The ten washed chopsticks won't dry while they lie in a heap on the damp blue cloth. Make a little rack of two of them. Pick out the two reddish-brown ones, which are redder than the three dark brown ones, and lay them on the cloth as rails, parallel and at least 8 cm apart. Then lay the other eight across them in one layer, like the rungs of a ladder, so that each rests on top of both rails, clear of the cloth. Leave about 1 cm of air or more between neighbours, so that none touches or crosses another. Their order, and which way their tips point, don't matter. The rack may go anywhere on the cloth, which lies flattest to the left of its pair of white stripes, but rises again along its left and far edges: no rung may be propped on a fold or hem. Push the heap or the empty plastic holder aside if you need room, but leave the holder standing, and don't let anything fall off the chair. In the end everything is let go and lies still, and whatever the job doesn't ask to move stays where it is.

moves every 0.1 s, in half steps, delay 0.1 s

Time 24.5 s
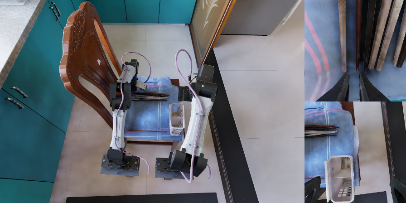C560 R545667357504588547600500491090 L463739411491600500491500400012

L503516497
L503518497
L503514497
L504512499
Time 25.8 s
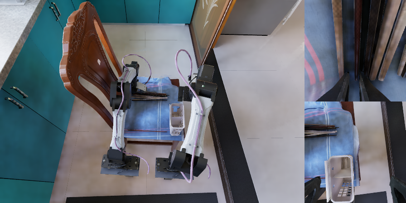C560 R545667357504588547600500491090 L464742411491600500491500400012

hold
hold
hold
L499502498500500500488
L499502496500500500488
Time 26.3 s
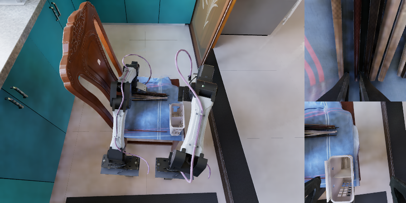C560 R545667357504588547600500491090 L464742411491600500491499400004

hold
hold
L497492499
L499486503
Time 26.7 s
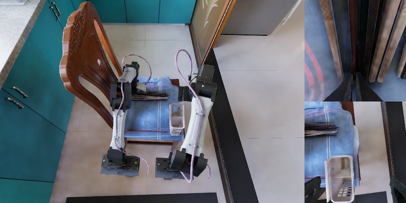C560 R545667357504588547600500491090 L464743411492600500491499400004

L499466496
L500446489
L499424464501500502497
L499400441501498504497
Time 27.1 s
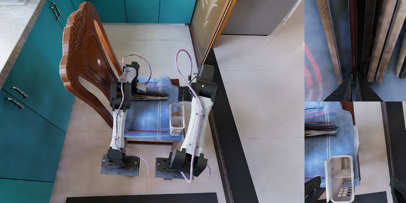C560 R545667357504588547600500491090 L464742409491600498491497400004

L498404422504498505497
L498418422508496505497
L495446436511496507497
L494466443513496506497
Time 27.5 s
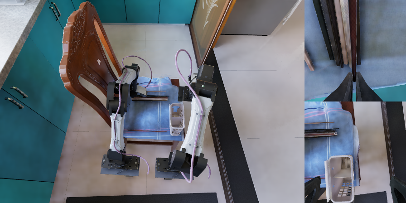C560 R545667357504588547600500491090 L464733393490599494491493401004

L494472445515496507497
L495468453515496507497
L497478465517496506497
L497492475518496504497
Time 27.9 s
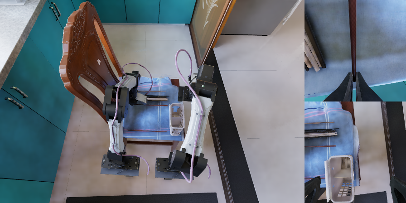C560 R545667357504588547600500491090 L464734381487599494492493401004

L497506474515496505497
L495500487514496503497
L499496503516496503497
L499492509518498502497
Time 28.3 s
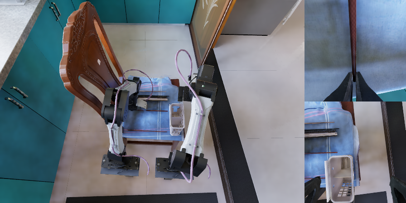C560 R545667357504588547600500491090 L464739374486599493494492400004

L498492507516498503497
L497488510516498503497
L497486516516498503497
L497486520513500501497
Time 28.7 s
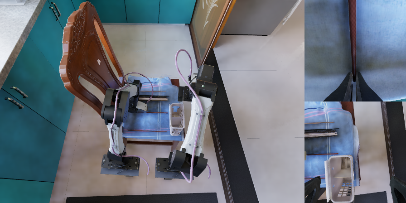C560 R545667357504588547600500491090 L464742372485599495495494400004

L499488520513500501497
L498488518511500502497
L497492514510500503497
L496494512509500501497
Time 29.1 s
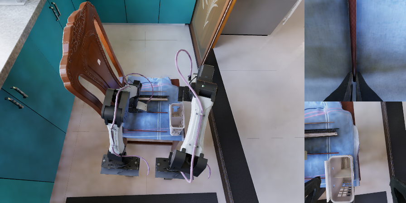C560 R545667357504588547600500491090 L464742373485599497495496400004

L496494512509500501497
L496494512509500501497
L496494512507500502497
L496494512507500502497
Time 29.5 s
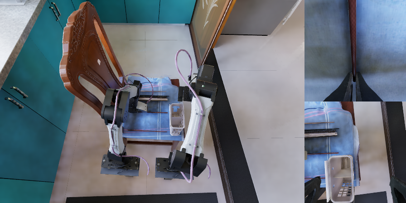C560 R545667357504588547600500491090 L464742373485599497495496400004

L496494512507500502497
L496492512507500502497
L496494512507500502497
L496494512507500502497
L496492512507500502520
L496492512507500502520
L497494514509500501515
L499494520511500500500
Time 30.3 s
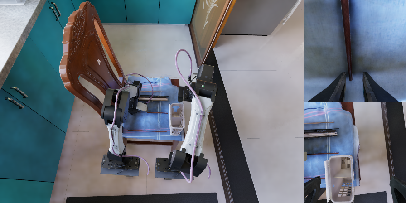C560 R545667357504588547600500491090 L464742372485599495495495400022

L498494518509500501500
L498494518509500501500
L499488520509500501500
L500484522509500501500
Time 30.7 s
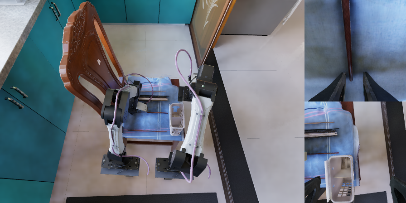C560 R545667357504588547600500491090 L464742372485599496495495400022

L501474521509500501500
L501464521509500501500
L503446526508500499500
L508428527508500499500
L518410536505500496500
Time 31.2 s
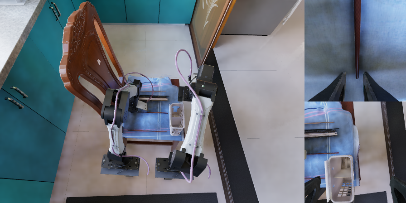C560 R545667357504588547600500491090 L465740376485599499495499400022

L527400539
L544400556497502493500
L555412561492502490500
L554452554486502490500
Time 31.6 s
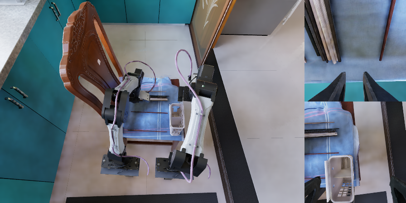C560 R545667357504588547600500491090 L471723391489599509493508401022

L550486537480502492500
L539500518478502493500
L541500523480500492500
L542494531485500493500
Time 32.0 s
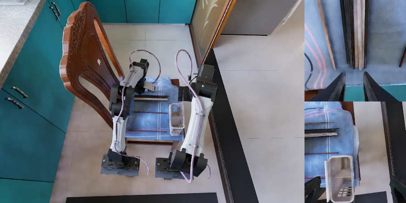C560 R545667357504588547600500491090 L479723401493600505492504400022

L540492534488500492500
L536496521488502492500
L529496508487502494500
L525496504487500494500
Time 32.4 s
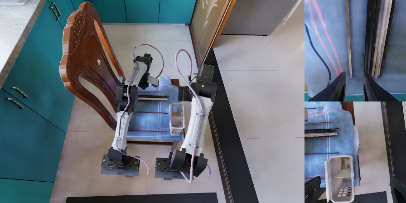C560 R545667357504588547600500491090 L485723411497600506491506401022

L522496500488500496500
L514498486486500497500
L510502481489500498500
L507504478489500498500
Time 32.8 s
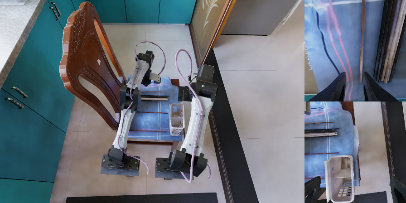C560 R545667357504588547600500491090 L488723414499600506491506401022

L508502488494500496500
L509502490494500496500
L507508491492500496500
L507514489493500498500
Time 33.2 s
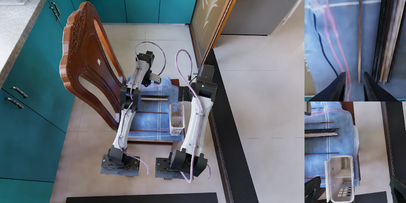C560 R545667357504588547600500491090 L489723415500600506491506401022

L503520486489500500500
L502514482489500500500
L505498490
L503496484493500498500
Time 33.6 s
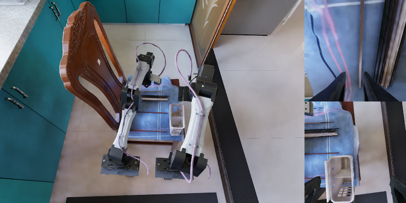C560 R545667357504588547600500491090 L489726415500600505491505401022

L503496484493500498500
L503498484493500498500
L503500484493500498500
L501500487
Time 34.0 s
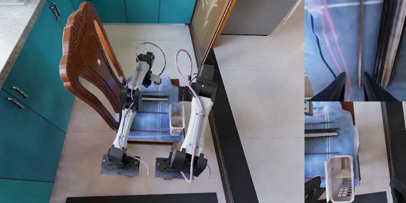C560 R545667357504588547600500491090 L489725414500600503491503400022

L503500490
L502500493
hold
hold
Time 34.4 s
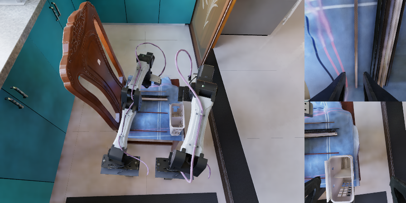C560 R545667357504588547600500491090 L489725413501600501491502400022

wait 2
L498514501
L500528500
L501536504500500500500
L506512521512500498500
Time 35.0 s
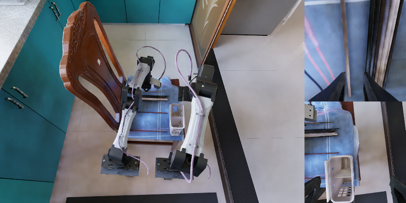C560 R545667357504588547600500491090 L488735409498600492491492401022

L509490531518500496500
L507498523514500497500
L507492523514502497500
L506492521514502497500
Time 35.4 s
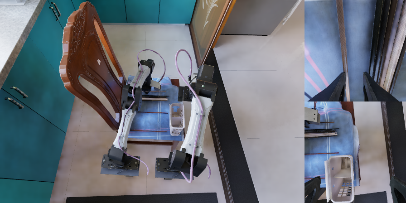C560 R545667357504588547600500491090 L488739410498600493491493401022

L507484519512502498500
L507488519512502498500
L505494519512502498500
L505500519512502498500
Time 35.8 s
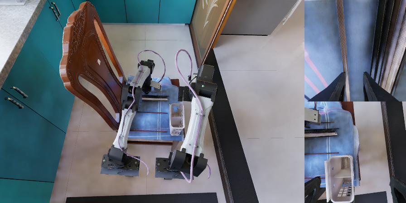C560 R545667357504588547600500491090 L489739410499600494491494401022

L505500519512502498500
L505504519510502498500
L505510519510502498500
L505508519508502499500
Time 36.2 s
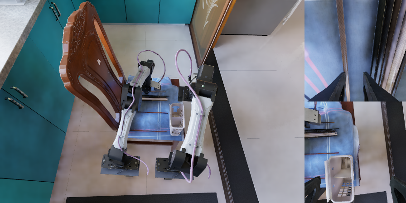C560 R545667357504588547600500491090 L489739410499600495491495401022

L506508517508502499500
L506508517508502499500
L504508518508502499500
L504508516508502499500
L504508516508502499500
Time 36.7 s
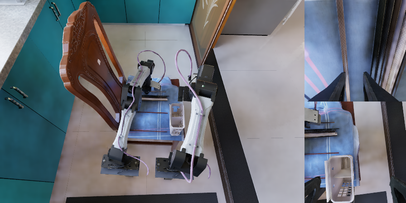C560 R545667357504588547600500491090 L489739410499600495491495401022

L506508515508502499500
L506508515506502500500
L504508516506502500500
L505500513506502500500
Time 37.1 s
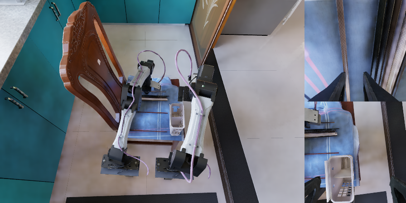C560 R545667357504588547600500491090 L489739410499600496491496401022

L504494509506500500500
L505490513506502500500
L504486516506502500500
L504486518506502500500
L503492514
L500498504
L497502497
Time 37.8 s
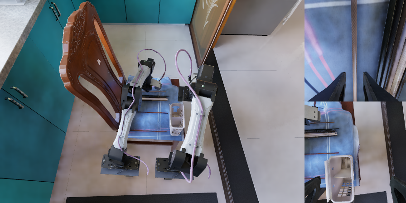C560 R545667357504588547600500491090 L490738413500600500491500400022

L497500497
L497498499
L497498499
L497498499
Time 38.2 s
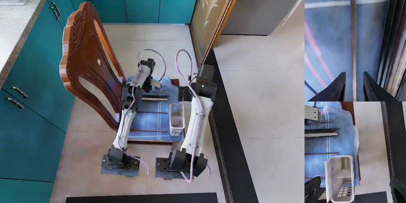C560 R545667357504588547600500491090 L490738413500600499491499400022

L495500498
L496500500
hold
hold
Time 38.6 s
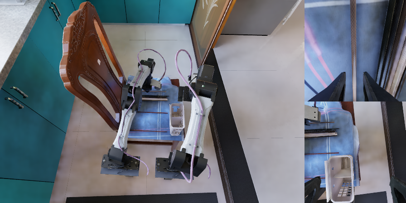C560 R545667357504588547600500491090 L489738412500600499491499400022

hold
hold
hold
L501506502
L500512504
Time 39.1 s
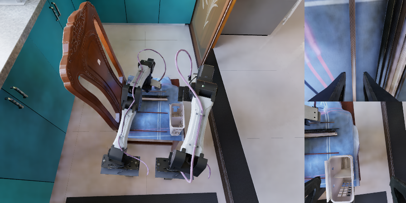C560 R545667357504588547600500491090 L489738412499600499490499400022

L500512504
L500516504
L501514504
L500508506
L500508506
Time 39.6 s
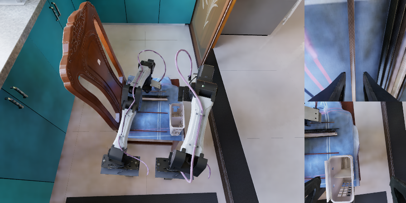C560 R545667357504588547600500491090 L489740412499600498490498401022

L502504506
L500504504
L500504504
L500504504
hold
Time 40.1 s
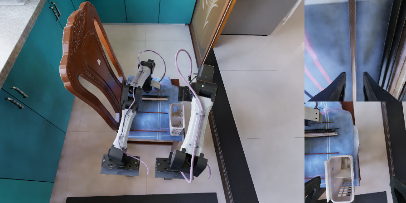C560 R545667357504588547600500491090 L489741413499600498490498401022

hold
hold
L500496500
L500494500
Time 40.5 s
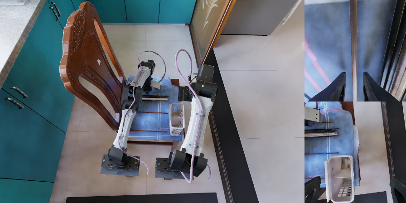C560 R545667357504588547600500491090 L489741413499600498490498401022

L502494499
L503494501
L501494502
L501494502
L501494502
L501494502
L501494502
L501494502
L501494502
L500494500
hold
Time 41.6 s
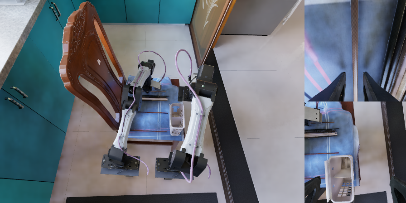C560 R545667357504588547600500491090 L490741413499600499490499401022

hold
hold
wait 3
L500498500502498499478
L500498500502498499478
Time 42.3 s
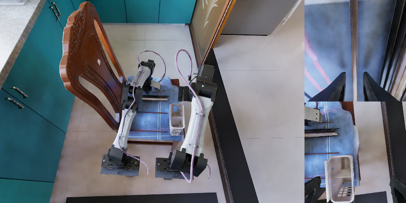C560 R545667357504588547600500491090 L489741413499600499490498401008

L500498500502500499492
L501496504
L501496504
L501496504
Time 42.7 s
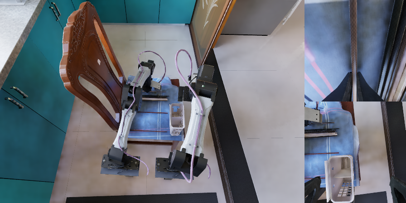C560 R545667357504588547600500491090 L489741412499600498490498401005

L501496504
L501498504
L501494504
L502490506
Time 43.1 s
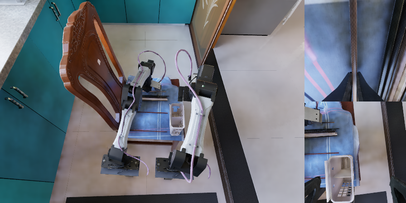C560 R545667357504588547600500491090 L489741413499600499490499401005

L502484506
L501480504
L498484494
L498486488492500501496
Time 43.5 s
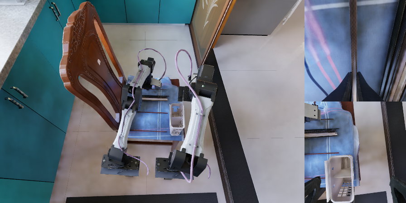C560 R545667357504588547600500491090 L490736415501600503490503401005

L494474485490498502496
L493470481490494502496
L486494458484486504496
L478524436477476507496
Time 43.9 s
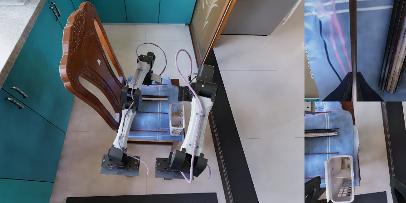C560 R545667357504588547600500491090 L490726416502600507492507401005

L473526427481464505496
L478498453499454503496
L480486465509448501496
L481488471511444500496
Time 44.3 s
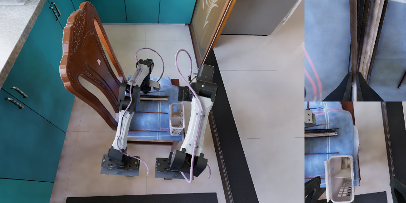C560 R545667357504588547600500491090 L486729401498600494509494401005

L475500467507442502496
L473508463505440502496
L471508462503440503496
L471504462503440503496
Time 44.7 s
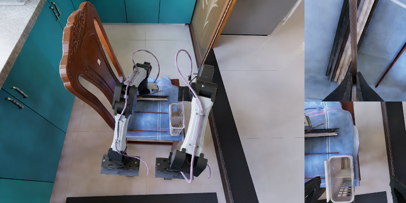C560 R545667357504588547600500491090 L482729392498600494535495407005

L473502463503440503496
L472502459503440503496
L471504457501440504496
L471506455501442504496
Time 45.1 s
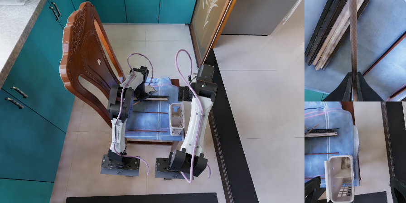C560 R545667357504588547600500491090 L478728383498600493559496419005

L473506457501442504496
L472506455500440504496
L473504457500440504496
L472506455500440504496
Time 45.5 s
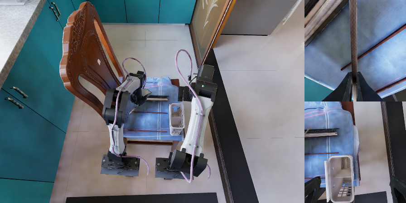C560 R545667357504588547600500491090 L474728374497600492578497438005

L474506452499440503496
L474506452497440503496
L474506454497440503496
L476506453497440503496
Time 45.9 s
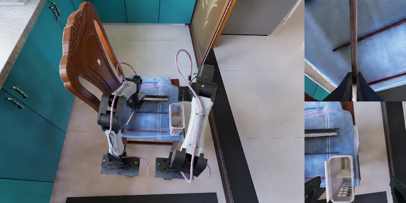C560 R545667357504588547600500491090 L470727366498600491592499462005

L478526457497448503496
L482540464499454503496
L486548475498464501496
L491546486498472501496
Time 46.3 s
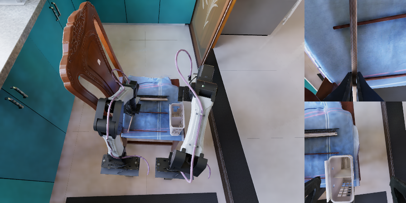C560 R545667357504588547600500491090 L467731357498599489599500483005

L493538498501478502496
L494530502503484501496
L496530501500488500496
L496530501498492501496
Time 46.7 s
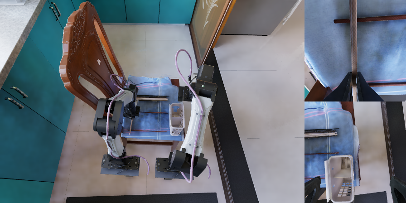C560 R545667357504588547600500491090 L466735357499600491600500491005

L496526501498494501496
L496530500496496501496
L494534496494496502496
L494534496492496501496
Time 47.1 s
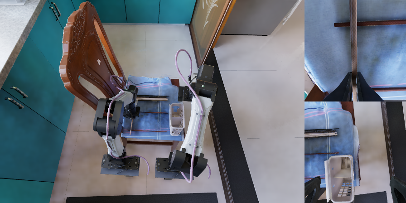C560 R545667357504588547600500491090 L467736358500600493600500492005

L493536494492496501496
L495532493492496501496
L495526491493498503496
L495522493493498503496
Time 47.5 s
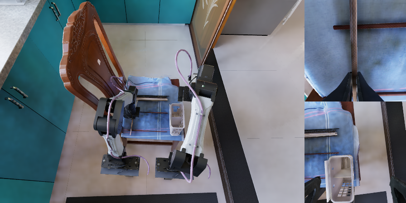C560 R545667357504588547600500491090 L466738358500600494600500492005

L495522491491498504496
L495522491490498502496
L495522491490498502496
L495518493493498503496
